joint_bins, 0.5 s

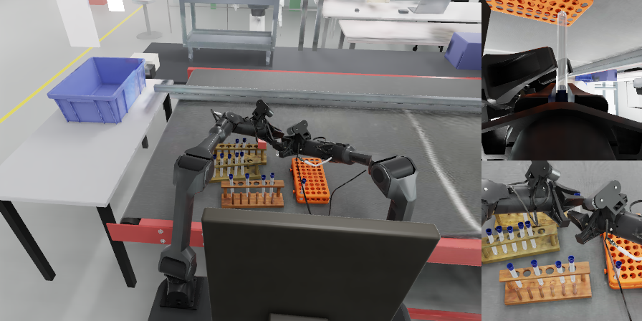R joints 21 99 -68 -68 -22 58, 453 -36 209, 68 66 -31, -69 72 1, 31. L joints -19 116 -106 -62 50 76, 460 -29 244, 33 -85 -42, 93 36 0, 14. Camera -548 135 927, 78 -2 -63, -2 -100 0

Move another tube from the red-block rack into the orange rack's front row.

127 128 128 129 126 125 15 128 128 128 128 128 128 29
